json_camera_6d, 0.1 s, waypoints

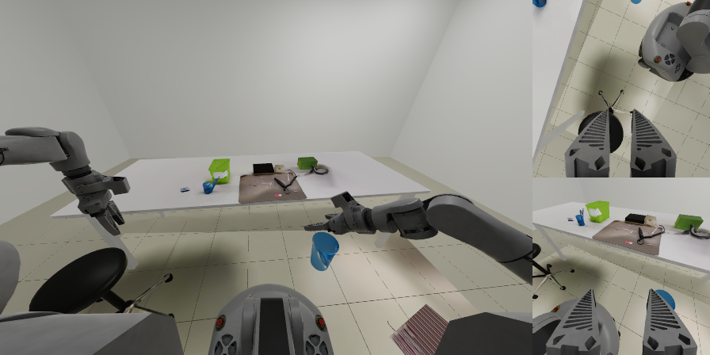R 223 196 653, -36 31 88, 86 -25 44, 118. L -589 196 592, 0 86 50, 47 45 -76, 50. Base. Camera 609, 0 -87 -50
{"right": {"position": [0.223, 0.196, 0.653], "rotation": [-0.356, -0.918, 0.174, 0.863, -0.251, 0.439], "gripper": 0.118}, "left": {"position": [-0.589, 0.196, 0.592], "rotation": [0.885, -0.231, 0.403, 0.465, 0.446, -0.765], "gripper": 0.050}, "base": [0.000, 0.000, 0.000]}

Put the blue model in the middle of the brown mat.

{"right": {"position": [0.223, 0.196, 0.652], "rotation": [-0.349, -0.921, 0.174, 0.864, -0.245, 0.439], "gripper": 0.118}, "left": {"position": [-0.589, 0.196, 0.592], "rotation": [0.885, -0.231, 0.404, 0.465, 0.447, -0.764], "gripper": 0.049}, "base": [0.010, 0.000, 0.000]}
